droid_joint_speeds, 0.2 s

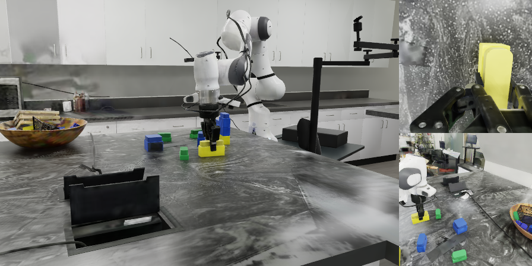R joints 5 18 9 -113 1 127 41, 569 149 34, -8 4 -100, 48 87 0, 32. Camera 1552 961 325, -73 -65 -18, -67 75 1

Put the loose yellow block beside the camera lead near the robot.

[-0.07, -0.34, -0.08, -0.24, 0.07, -0.08, -0.12, 1.00]
